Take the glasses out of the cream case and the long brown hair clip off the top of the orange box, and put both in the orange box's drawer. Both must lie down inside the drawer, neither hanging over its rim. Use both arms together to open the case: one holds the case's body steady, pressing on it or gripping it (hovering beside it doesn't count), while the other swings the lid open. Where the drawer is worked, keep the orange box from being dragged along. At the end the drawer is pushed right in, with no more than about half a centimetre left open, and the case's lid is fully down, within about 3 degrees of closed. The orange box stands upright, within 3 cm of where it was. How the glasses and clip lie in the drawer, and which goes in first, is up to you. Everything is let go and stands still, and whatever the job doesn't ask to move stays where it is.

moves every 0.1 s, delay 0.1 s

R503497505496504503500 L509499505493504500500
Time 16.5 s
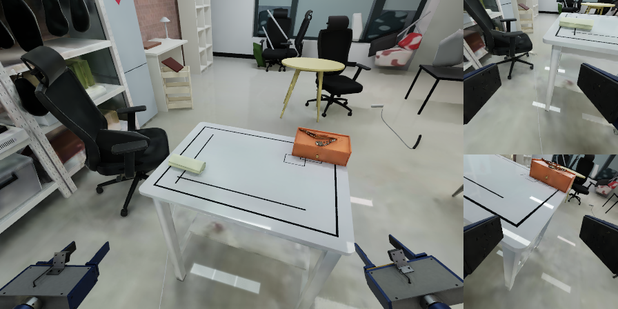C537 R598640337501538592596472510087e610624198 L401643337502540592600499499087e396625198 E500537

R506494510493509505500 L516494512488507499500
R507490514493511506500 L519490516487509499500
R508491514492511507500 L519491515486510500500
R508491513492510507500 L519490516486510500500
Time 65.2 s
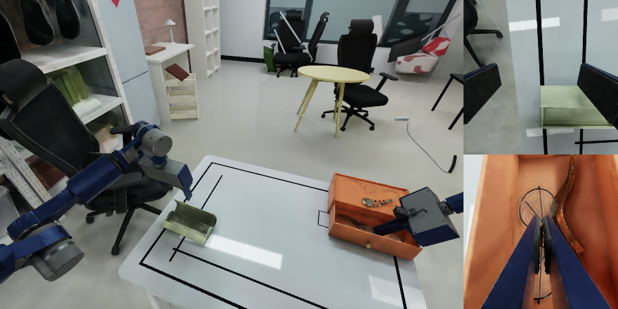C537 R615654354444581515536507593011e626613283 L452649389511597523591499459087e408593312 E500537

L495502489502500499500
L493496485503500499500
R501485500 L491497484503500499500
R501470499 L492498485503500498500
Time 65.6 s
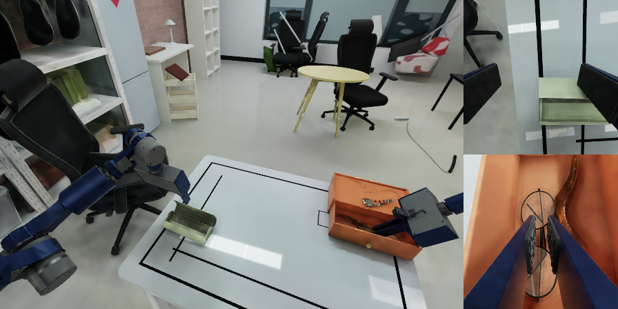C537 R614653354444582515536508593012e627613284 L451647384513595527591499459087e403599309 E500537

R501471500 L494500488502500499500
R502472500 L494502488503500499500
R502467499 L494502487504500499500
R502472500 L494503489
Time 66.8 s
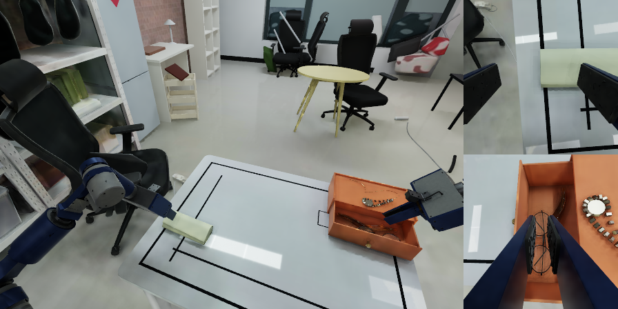C537 R615636354444582515535507593012e629607288 L442645368518591538591500458087e389614294 E500537

L495495493
L496496494501500500500
L496496493
L496496493501500500500
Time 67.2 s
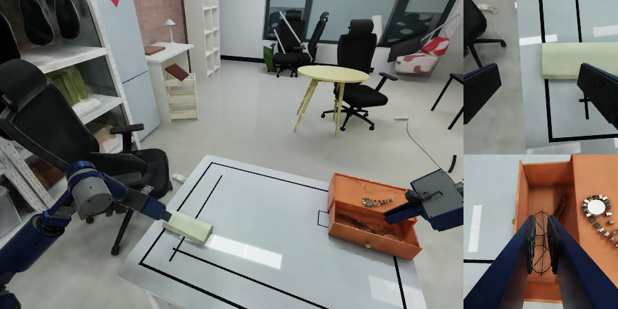C537 R615636354444582515535507593012e629607288 L440642364519590540591500458087e386615292 E500537

L496496495
L496497496
L497498496501500499500
L498498496
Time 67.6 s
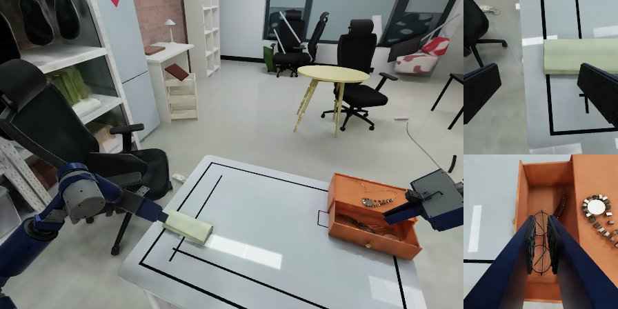C537 R615636354444582515535507593012e629607288 L438641362519589541591500458087e385616291 E500537

L498498496
L498498497
L498499498
hold
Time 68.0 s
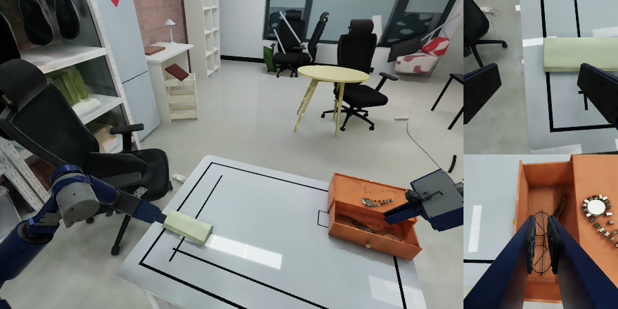C537 R615636354444582515535507593012e629608288 L438640361520589542591500458087e384616290 E500537

hold
hold
R492504489503501497500
R484508479507501494500
R480512474508500493500
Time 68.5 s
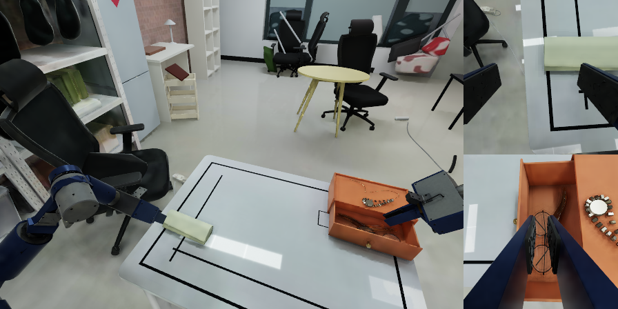C537 R612637350448583520537501593012e626613283 L437640361519589542591500458087e384616290 E500537

R480512474508500493500
R481512475508500493500
R481512475508500493500
R485518483505500496500
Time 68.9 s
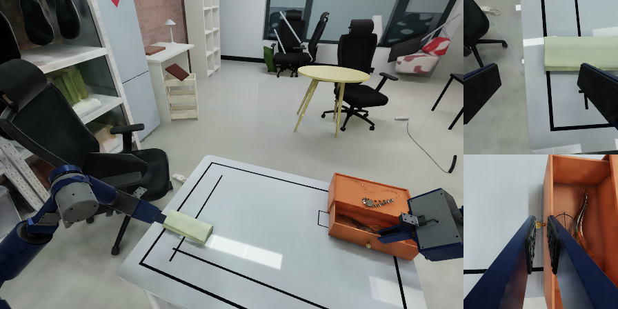C537 R604642339457585530536486592012e619625271 L437640361519589542591500458087e384616290 E500537

R489524491503500498500
R493529498
R494532502
R499523508
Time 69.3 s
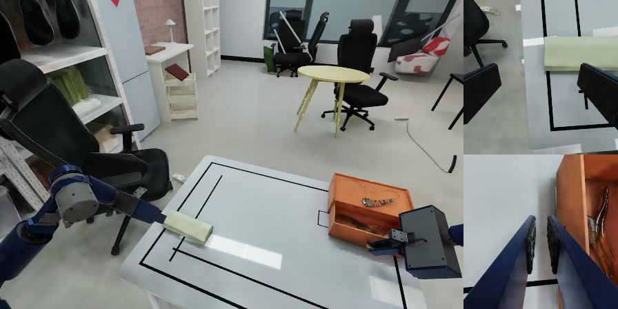C537 R601653338459585533536482591012e614630263 L437640361519589542591500458087e384616290 E500537

R503513513e505498500
R507505521e510493510
R510501526
R512499531
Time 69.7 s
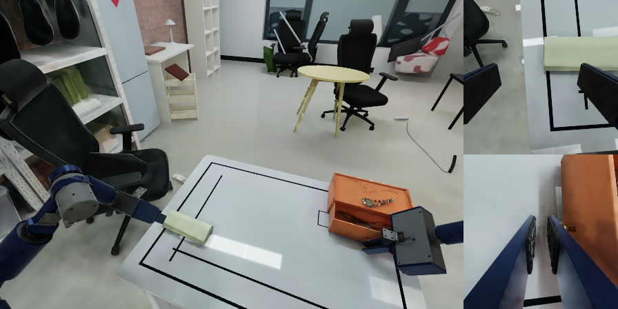C537 R603657346458585532536483592012e615629265 L437640361519589542591500458087e384616290 E500537

R512499532
R512499532
R513498532
R509498522
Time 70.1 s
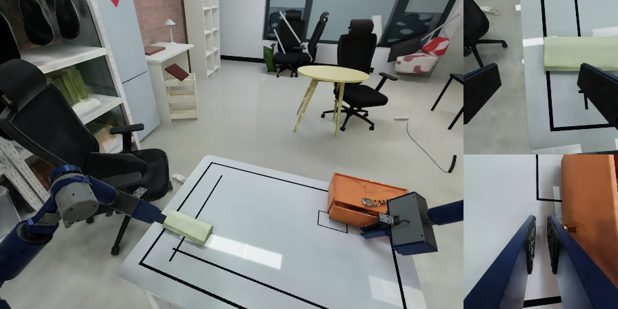C537 R608657359458585532536483592012e618624273 L437640361519589542591500458087e384616290 E500537

R505498512
R503499508
R503500508
R500495492
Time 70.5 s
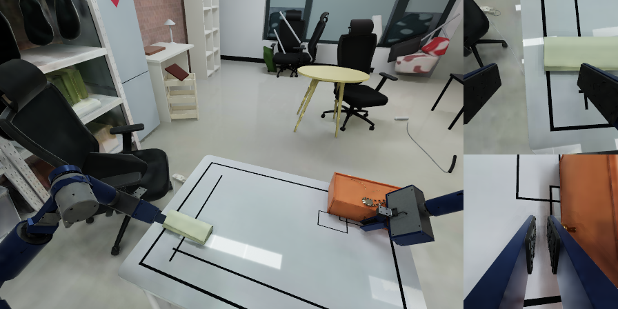C537 R609657363458585532536483592011e619622277 L437640361519589542591500458087e384616290 E500537

R497490477
R501485474500500500512
R506481476500500500512
R508478478500500500518
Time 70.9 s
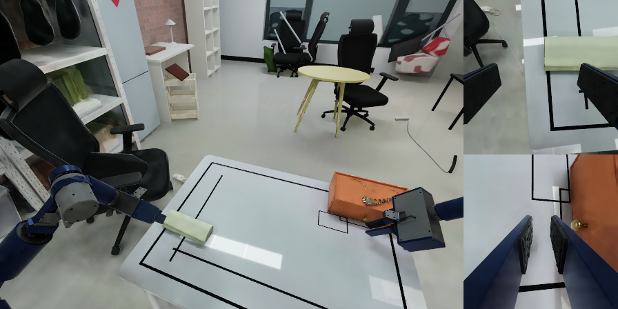C537 R610651354459585533536482592023e621623273 L437640361519589542591500458087e384616290 E500537

R509477479500500500514e514497493
R509476480500500500518e515496494
R510476479500500499514
R506487488
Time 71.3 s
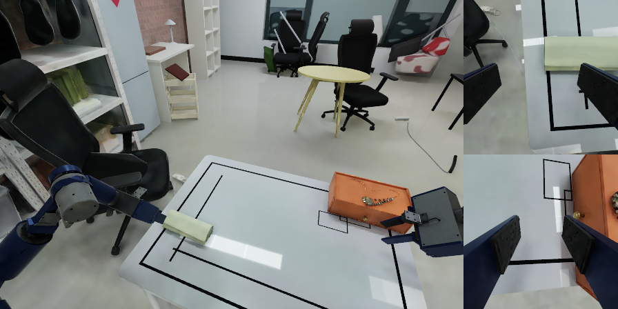C537 R614641345459585533536483592050e625622271 L437640361519589542591500458087e384616290 E500537

R502497497
hold
hold
hold
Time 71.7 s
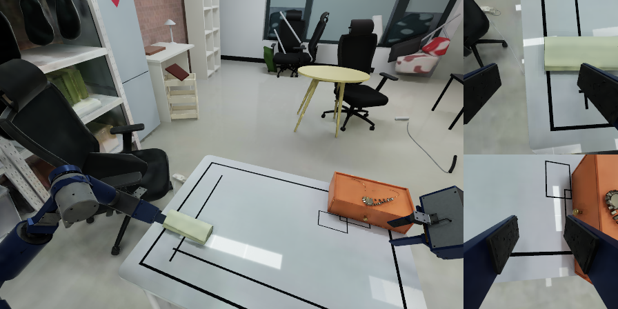C537 R615639344459585533536482592050e626621271 L437640361519589542591500458087e384616290 E500537

hold
hold
hold
hold
